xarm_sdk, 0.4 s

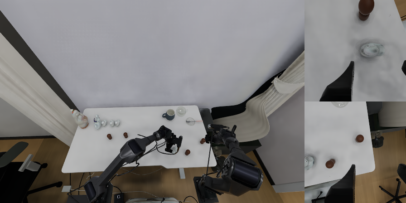R 250 -430 232, 24 -14 -96, -17 -98 10, 80. L 271 -166 94, -12 -31 -94, -92 38 -1, 89. Camera -54 11 1057, 63 -3 -78, -5 -100 1
right.set_servo_cartesian([249.9, -430.2, 232.3, 173.9, -15.1, -8.4])
right.set_gripper_position(682)
left.set_servo_cartesian([271.1, -166.5, 93.8, -179.5, -19.6, -112.8])
left.set_gripper_position(760)

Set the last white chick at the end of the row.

right.set_servo_cartesian([249.8, -430.2, 232.3, 173.9, -15.0, -8.3])
right.set_gripper_position(680)
left.set_servo_cartesian([267.4, -168.6, 80.0, -180.2, -19.8, -112.0])
left.set_gripper_position(762)
